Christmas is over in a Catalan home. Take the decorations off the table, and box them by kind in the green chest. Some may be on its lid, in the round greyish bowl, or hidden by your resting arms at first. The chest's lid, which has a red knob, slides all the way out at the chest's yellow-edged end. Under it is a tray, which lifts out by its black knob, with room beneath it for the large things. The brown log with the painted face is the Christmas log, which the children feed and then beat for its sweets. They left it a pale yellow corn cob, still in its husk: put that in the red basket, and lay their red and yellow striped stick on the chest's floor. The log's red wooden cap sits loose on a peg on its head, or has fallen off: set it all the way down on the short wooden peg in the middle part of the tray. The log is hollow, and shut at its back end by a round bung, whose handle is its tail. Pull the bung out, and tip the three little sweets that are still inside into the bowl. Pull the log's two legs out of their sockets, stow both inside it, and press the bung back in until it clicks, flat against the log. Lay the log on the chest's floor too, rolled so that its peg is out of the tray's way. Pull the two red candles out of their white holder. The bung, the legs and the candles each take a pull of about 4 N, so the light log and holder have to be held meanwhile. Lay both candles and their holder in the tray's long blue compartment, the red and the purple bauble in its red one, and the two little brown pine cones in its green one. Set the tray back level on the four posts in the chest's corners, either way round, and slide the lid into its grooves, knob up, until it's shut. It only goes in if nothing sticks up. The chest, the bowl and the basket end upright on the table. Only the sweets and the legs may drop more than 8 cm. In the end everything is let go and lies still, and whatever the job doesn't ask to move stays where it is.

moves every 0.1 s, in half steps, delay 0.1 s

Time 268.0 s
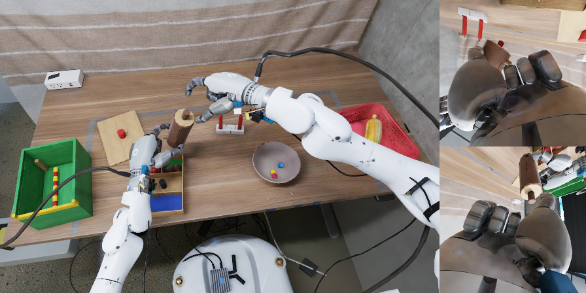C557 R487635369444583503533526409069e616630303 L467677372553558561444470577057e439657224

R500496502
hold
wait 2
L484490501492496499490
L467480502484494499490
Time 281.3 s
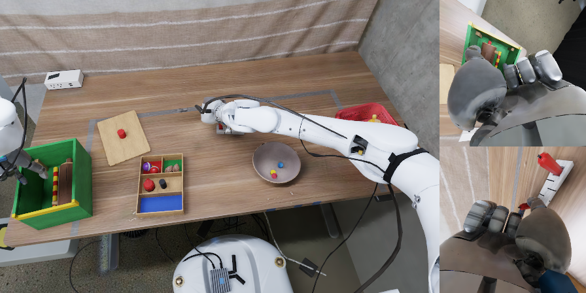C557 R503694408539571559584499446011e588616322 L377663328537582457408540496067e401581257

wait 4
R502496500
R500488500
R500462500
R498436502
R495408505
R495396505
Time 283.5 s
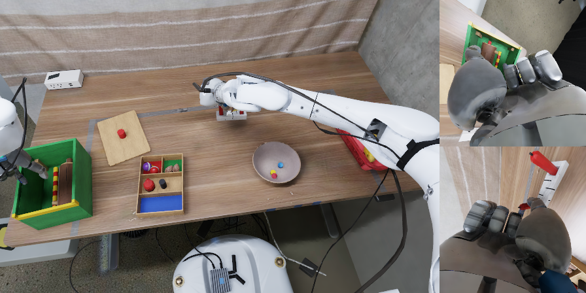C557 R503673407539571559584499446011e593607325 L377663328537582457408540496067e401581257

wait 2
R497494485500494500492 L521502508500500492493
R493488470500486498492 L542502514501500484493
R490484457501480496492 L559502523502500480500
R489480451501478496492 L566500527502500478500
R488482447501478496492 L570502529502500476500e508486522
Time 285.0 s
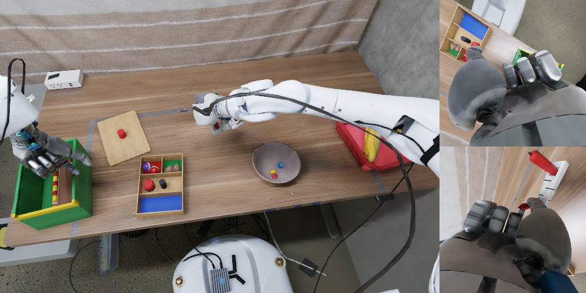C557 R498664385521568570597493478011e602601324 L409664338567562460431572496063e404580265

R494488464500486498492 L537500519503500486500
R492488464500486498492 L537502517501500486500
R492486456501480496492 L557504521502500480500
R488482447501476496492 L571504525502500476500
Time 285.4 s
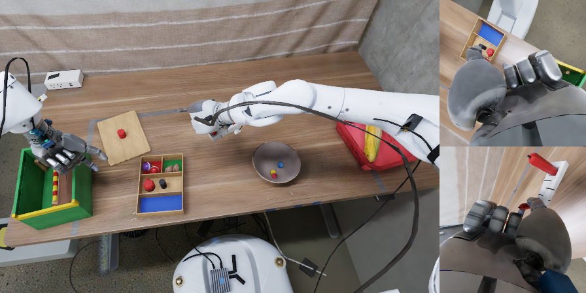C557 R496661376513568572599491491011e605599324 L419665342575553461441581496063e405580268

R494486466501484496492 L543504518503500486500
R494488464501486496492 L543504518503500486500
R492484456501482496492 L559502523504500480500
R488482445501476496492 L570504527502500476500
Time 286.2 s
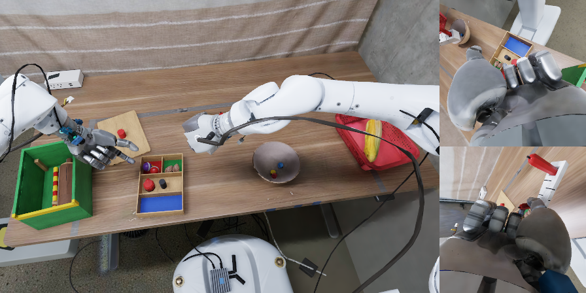C557 R492656360498567574598486515011e606593324 L441665349587532463465593498063e408586274

R490484468502484498492 L544504516501500484500
R492488476502490498492 L546504517501500484500
R494492477500490498492 L559504521502498480500
R493490474500488498492 L573506526502500476500
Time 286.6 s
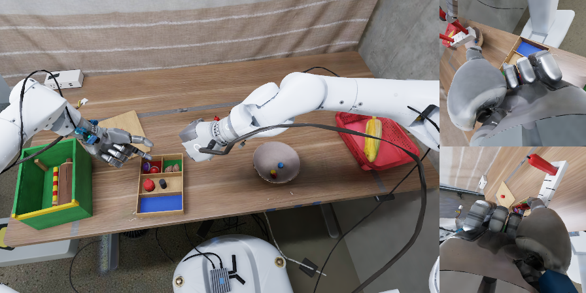C557 R491653353492567574595484525011e606591324 L452666353591520464478597499063e410590277

R495492483500492500492 L546506517503500484500
R498496491 L544506516503500484500
L557504523504498480500
L573506524502500476500
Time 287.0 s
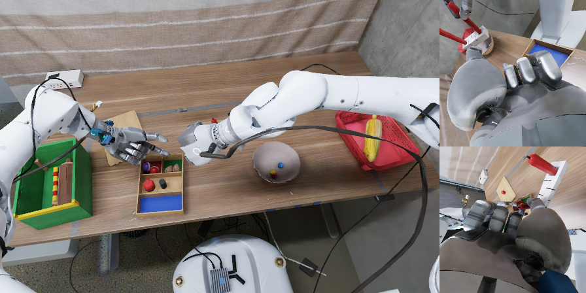C557 R490652350489567574594483530011e605590325 L463666357593508465491600500063e413595280

L546506515501500486500
L544506514501498486500
L549502521501498482500
L552506518501500482500
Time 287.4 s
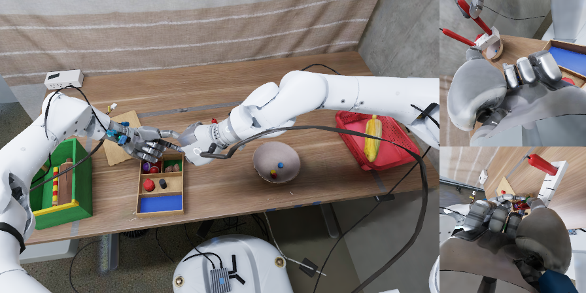C557 R490652350489567573594484530011e605590325 L474667360594497465504600501063e417600283

L542504514503500486500
L532504512502500488500
L528502511502498490500
L523502508500498492500
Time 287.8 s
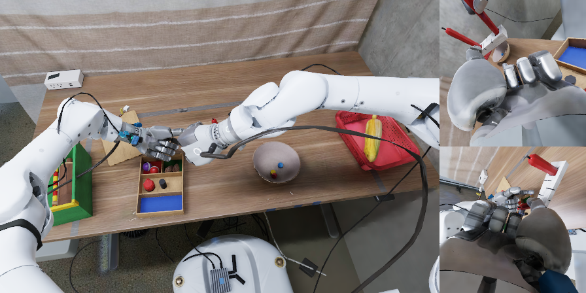C557 R490652350488567573594484530011e605590324 L481667363593488465513599502063e420604286

L517502505
L517500505501500494500
L517500507501500494500
L517502507501500494500
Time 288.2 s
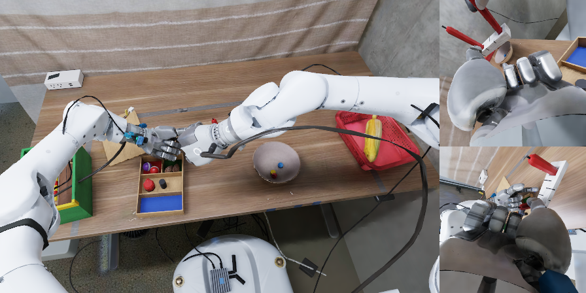C557 R490652350488567573594484530011e605590324 L485668364593485466517599502063e422606286

L517500507
L509498504
L506498503
hold
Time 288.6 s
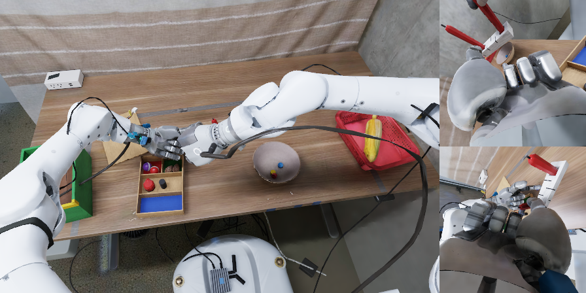C557 R490652350488567573594484530011e605590324 L487668364592483465519598503063e423607287

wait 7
L510500492498500498490
L517500483497498495490
L525500476494498497500
L525500476494498497500
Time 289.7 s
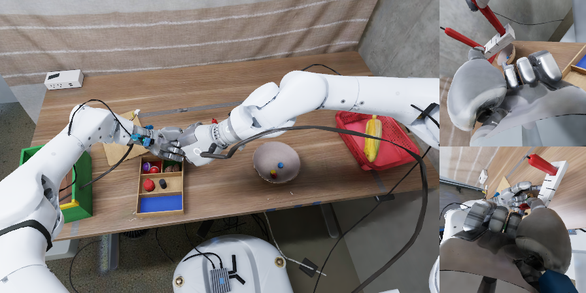C557 R490652350488567573594484530011e605590324 L490668363592481467521598502052e422608286

L526496478
L515500486496500499500
L512498490
L513496494
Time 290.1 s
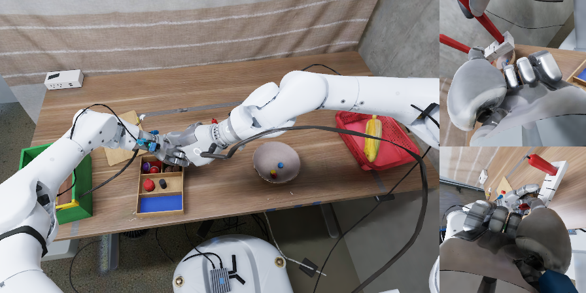C557 R490652350488567573594484530011e605590324 L494667359592479468522598499052e420609284

L513494494
L511496494
L507498495
L507498495
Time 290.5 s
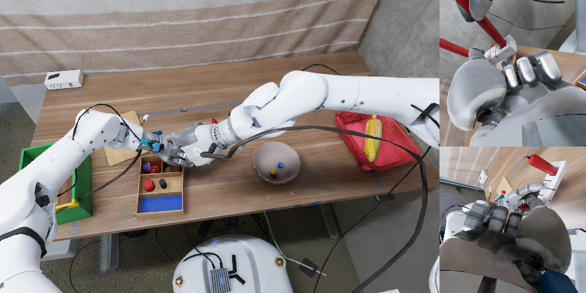C557 R490652350488567573594484530011e605590324 L497666358592479468522598499052e420609283

L509498496
L507498497500498498460
L500500498500498498460
L496502499500500500477
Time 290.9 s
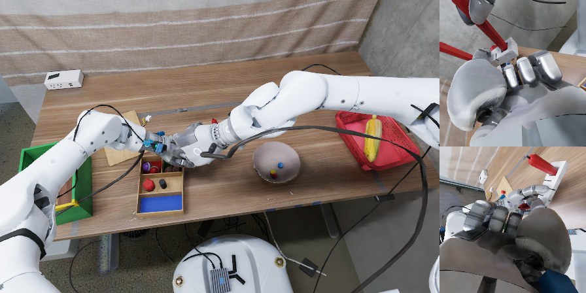C557 R490652350488567573594484530011e605590324 L499666358592478468523597499022e419609283

L496502501500500502484
L496502501500500502484
L496502501500500500484
L496502499
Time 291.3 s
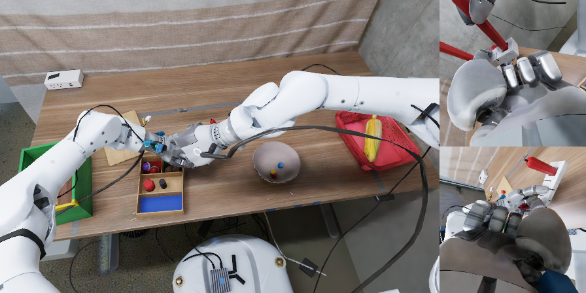C557 R490652350488567573594484530011e605590325 L499666358592478468523597499019e419609282

L498502500
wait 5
R499496504
R499494506
R496482509
R494470511
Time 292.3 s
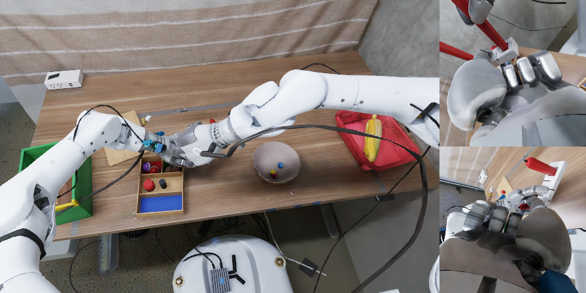C557 R490651350489567573594483530011e605589325 L499666358592478468523597499019e419609282

R492462511 L498504500
R490462508
R493478503 L502498500
R494490499 L504492501
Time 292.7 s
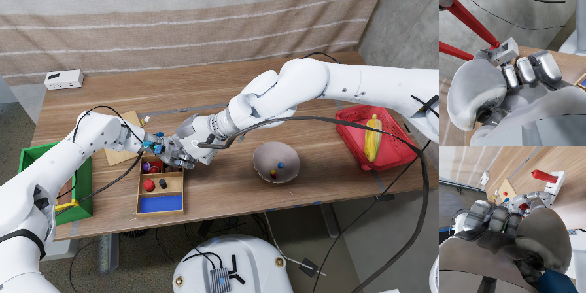C557 R489646352489567574594483529010e604587325 L498667358592479469522598498019e419609282

R496496497 L504492501
R496496497 L504494501
R496498497 L504494501
R496498497 L504496501
R496498497
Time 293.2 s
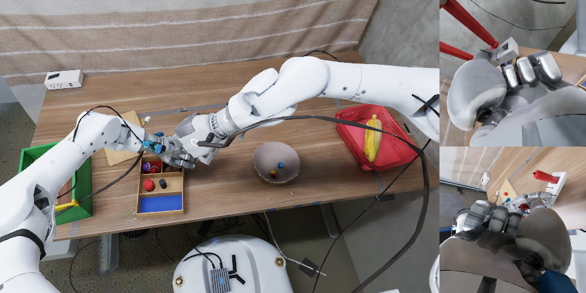C557 R489645352489567574594483529010e604586325 L498666358592478468523597498019e419609282

R496498497
hold
hold
hold
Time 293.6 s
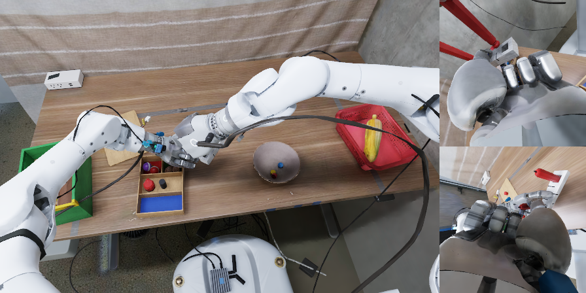C557 R489645352489567573594483530010e604586325 L498666358592478468523597498019e419609283

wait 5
L490502508500496500490e500500500
L464506532500490500490e502500502
L424514559500480500490e505500505
L392516579498470500490e509502508
L367520581498464502490e510502510
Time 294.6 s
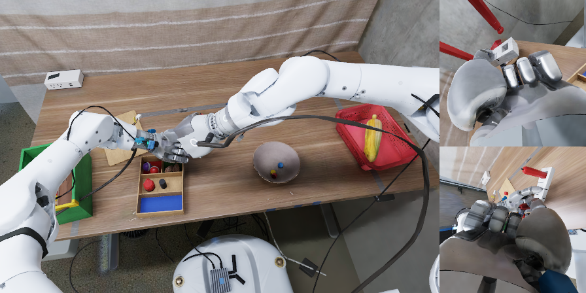C557 R489645352488567573594483530010e604586325 L489667366595477477524597501019e420609283

L353518576500462502490e510502510
L352514564500464500490e512502510
L365510548500468500490e512502510
L391510530500474502490e507500505
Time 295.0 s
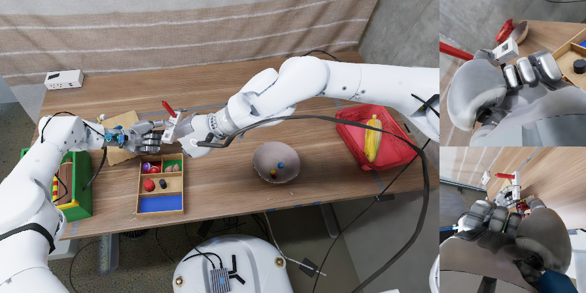C557 R489645352488567573594483530010e604586325 L462670380597477500523597506019e423610286

L430506515502482502490e500500500
L471502505500492502490e496500497
L490504498
hold
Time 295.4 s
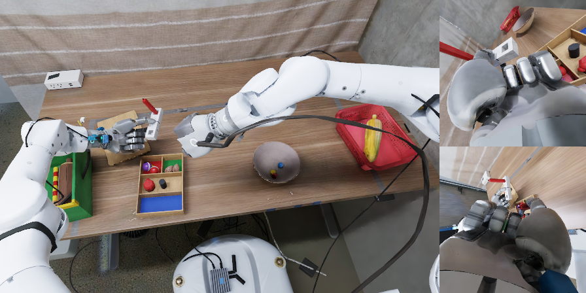C557 R489645352488567573594483530010e604586325 L450671383597478510521597509019e423610286

hold
hold
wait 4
R496508497497506504494
R493514495495512507494
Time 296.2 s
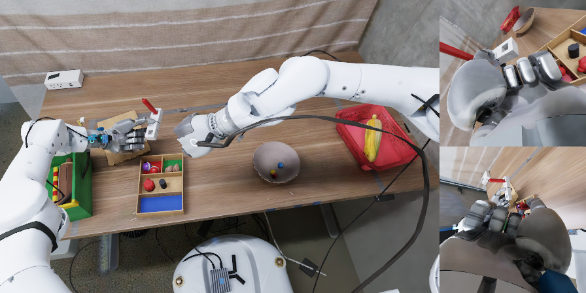C557 R488645352489567573594484529010e604587325 L450671383597478510521597509019e423610286

R488528490487518514494
R484538487484524519494
R485544483482526521494
R484546479482526521494
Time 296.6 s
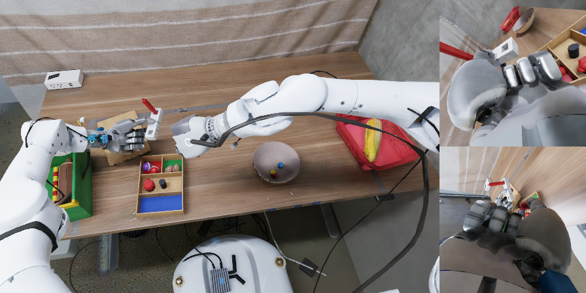C557 R485649351491571569599497516010e606593324 L450671383597478510521597509019e423610286

R483544481482526519494
R481544480482526519494
R481544480482526521494
R482546478480526521494
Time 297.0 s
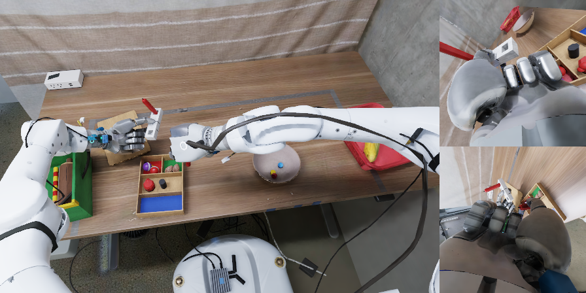C557 R480656348492578563599513496010e607605321 L450671383597478510521597509019e423610286

R484546479480526521494
R480544478482526521494
R478546476482526521494
R479548472480524521494
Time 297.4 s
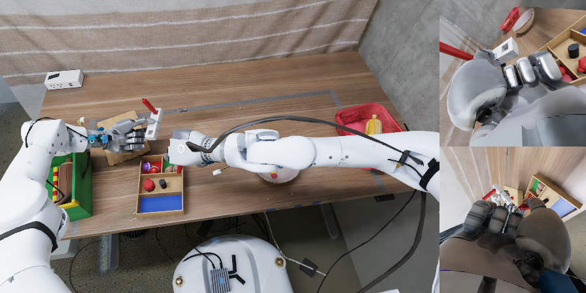C557 R476662347490583555593527475010e607617316 L450671383597478510521597509019e423610286

R481548472480524521494
R478546474480526521494
R477548471480526521494
R479550472480524521494
